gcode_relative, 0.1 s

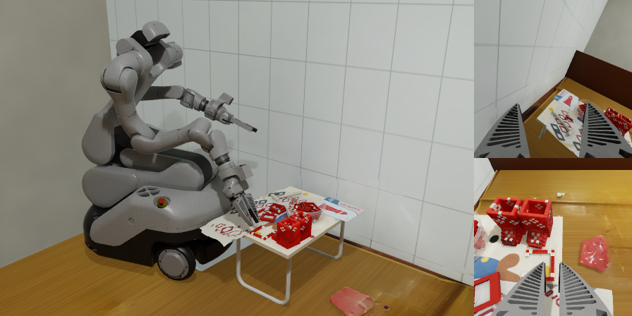R 511 -205 59, 55 -21 -81, -35 -94 0, 25. L 352 269 263, 93 0 -37, 13 -94 31, 119. Camera 976 -1670 868, -32 88 -34, 94 34 0

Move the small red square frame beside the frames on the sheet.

T1 G91 G1 X4.5 Y-3.0 Z-5.4 A0.4 B1.6 C0.0 S25.8
T2 G91 G1 X0.0 Y0.0 Z0.0 A0.0 B0.0 C0.0 S118.6
